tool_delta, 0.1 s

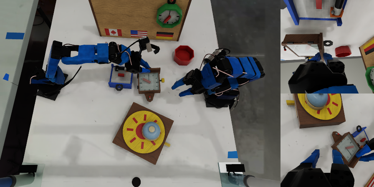R 124 502 212, -55 83 -11, -72 -41 56, 25. L 26 541 322, 72 69 7, -2 -7 100, 6. Camera 623, 0 93 37, 100 0 0

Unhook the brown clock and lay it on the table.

R500500500500500500501 L521488527502506495494
